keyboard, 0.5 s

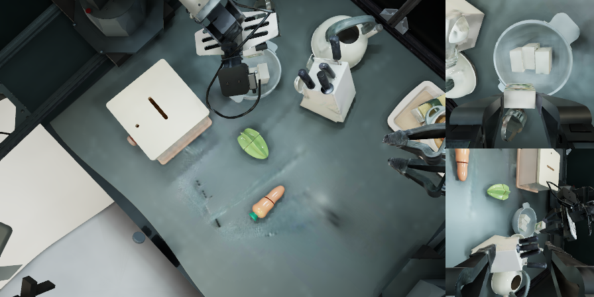R 249 459 54, -65 65 38, -46 -75 48, 55. L 56 608 283, 36 93 9, -93 37 -7, 36. Camera 713, 0 99 13, 100 0 0

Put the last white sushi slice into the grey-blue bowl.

L> d2 f23 w1 z15
